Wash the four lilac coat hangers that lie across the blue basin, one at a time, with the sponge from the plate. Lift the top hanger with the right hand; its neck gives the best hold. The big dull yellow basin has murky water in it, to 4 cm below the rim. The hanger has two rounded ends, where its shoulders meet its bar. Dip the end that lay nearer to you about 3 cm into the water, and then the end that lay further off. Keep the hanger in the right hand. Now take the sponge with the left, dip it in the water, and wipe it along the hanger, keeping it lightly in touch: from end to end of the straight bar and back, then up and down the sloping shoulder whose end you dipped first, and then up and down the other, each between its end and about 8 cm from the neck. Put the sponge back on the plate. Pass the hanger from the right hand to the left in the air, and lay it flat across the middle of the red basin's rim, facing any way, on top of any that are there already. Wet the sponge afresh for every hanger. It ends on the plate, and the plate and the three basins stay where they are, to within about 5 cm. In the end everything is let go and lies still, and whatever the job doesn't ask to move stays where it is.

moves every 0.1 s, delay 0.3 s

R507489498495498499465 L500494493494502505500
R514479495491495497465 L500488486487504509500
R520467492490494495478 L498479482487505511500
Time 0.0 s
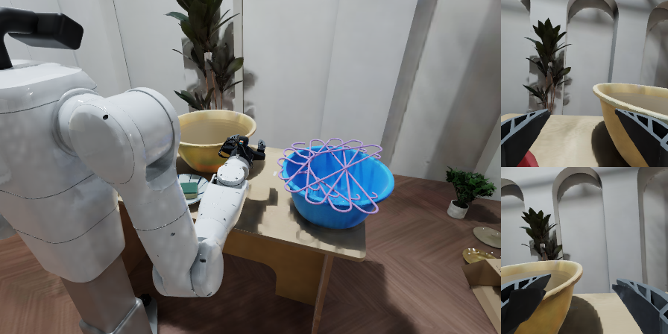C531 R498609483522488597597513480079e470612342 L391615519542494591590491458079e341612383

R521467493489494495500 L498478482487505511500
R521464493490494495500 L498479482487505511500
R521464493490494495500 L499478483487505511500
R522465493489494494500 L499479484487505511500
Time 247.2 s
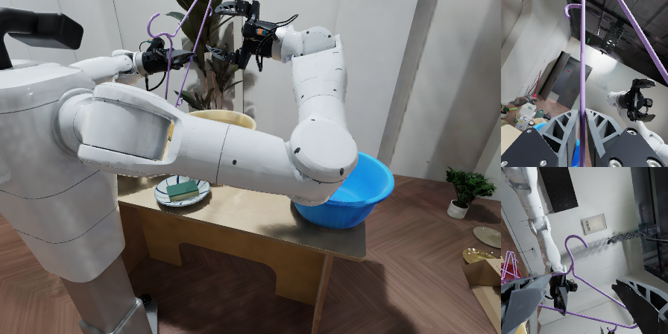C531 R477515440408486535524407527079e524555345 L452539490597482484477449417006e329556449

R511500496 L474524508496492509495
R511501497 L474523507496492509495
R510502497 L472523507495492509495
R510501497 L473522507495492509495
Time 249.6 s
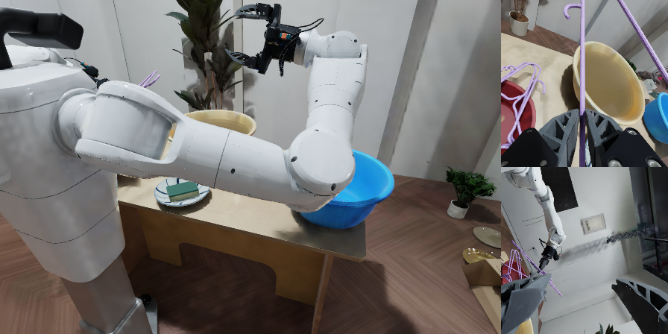C531 R488517436408486536524407527079e523559345 L378585505558566548582452469006e293540411

L470520506496489511495
L472522507496490510495
L474522508495491509495
L474522509495491509495
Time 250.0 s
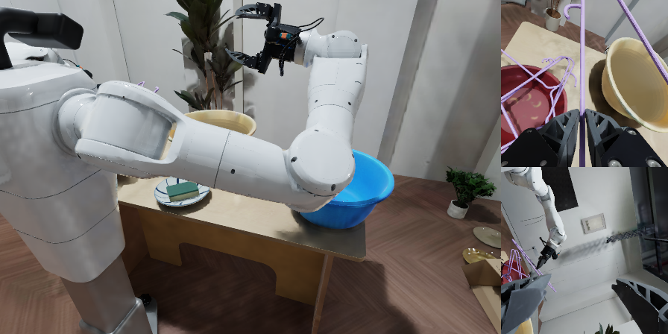C531 R488517436408486536525407527079e523559345 L368591507541576550591462483006e294539411

L474523510495491509495
L475524510496491509495
L476525511496491509495
L476526511495492509495
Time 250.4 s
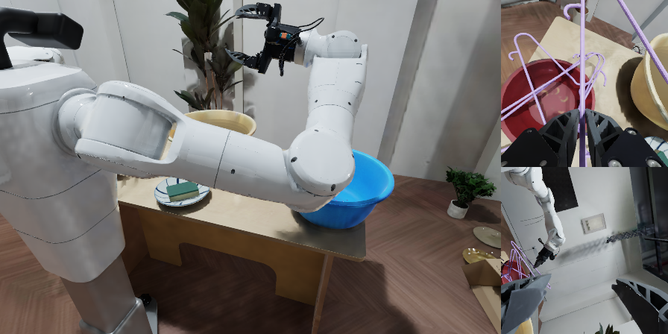C531 R488517436408486536525407527079e523559345 L356599510523584549597475498006e295541414

L479524511496492508495
Re499505502 L482520509497493506495
Re499505502 L486517507497495505495
L490510504498497503495
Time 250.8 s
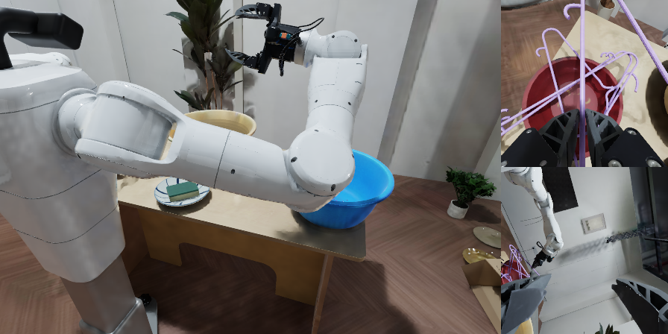C531 R488517436408486536524407527079e523559345 L347609515506588547599487511006e297545420

L493509503498498503495
L492509503498497503495
L493510503499498503495
L493508503499498503495
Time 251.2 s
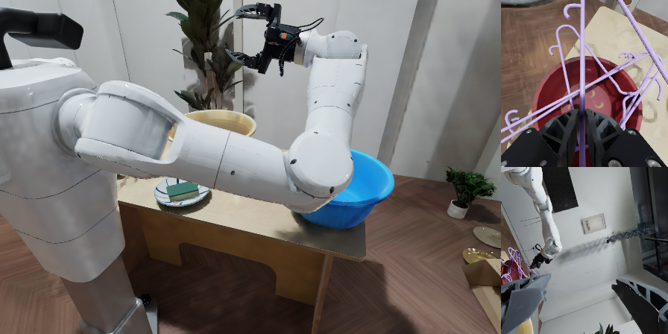C531 R488517436408486536524407527079e523560345 L342614518498590544598493518006e300548424

L494508502498498502495
L495507502499498502495
L495506503499498502495
L495506502499498502495
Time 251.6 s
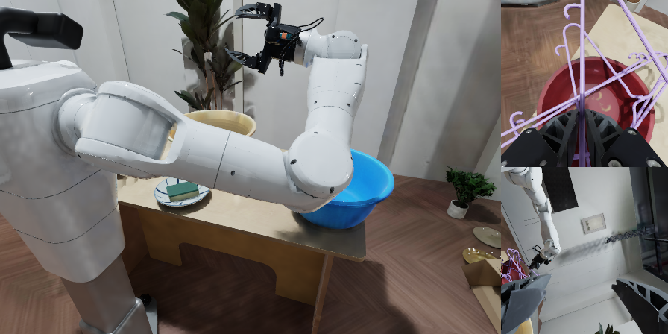C531 R488517436408486536525407527079e523560345 L339617519493590542598497521006e301550426

L496504501
L498502500
hold
hold
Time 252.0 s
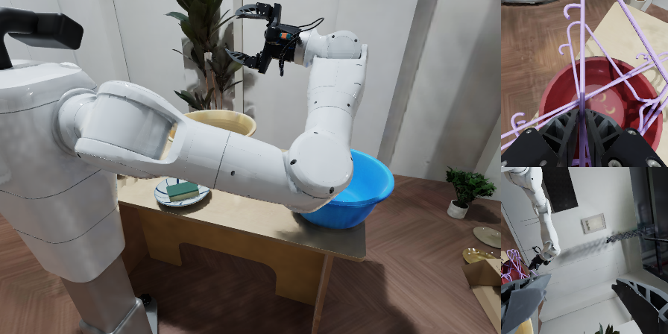C531 R488517436408486536525407527079e523560345 L338619520491591541597499523006e302551427

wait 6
L500514500
L500527500
L500534498
L499532498
L499526499
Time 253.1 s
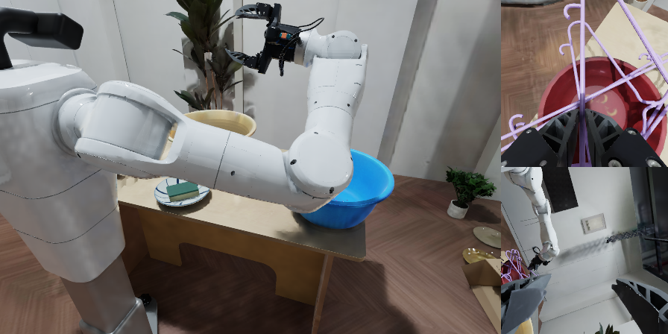C531 R488517436408486536524407527079e523560345 L338622521490590542597500524006e303552427

L499521499
L500513499
L500508499
L500503500
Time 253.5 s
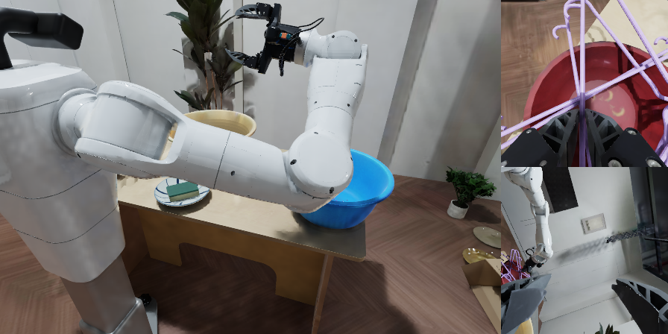C531 R488517436408486536524407527079e523560345 L338634521490591541597500523006e304555428

hold
L500500500500500500519
L500500500500500500519
L500500500500500500515
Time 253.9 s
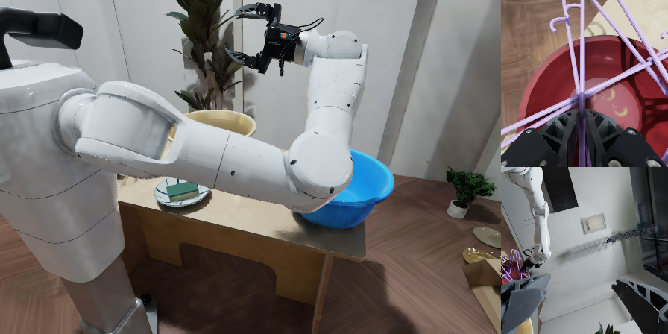C531 R488517436408486536524407527079e523560345 L337636520490591541597500524006e304556429

hold
hold
hold
hold
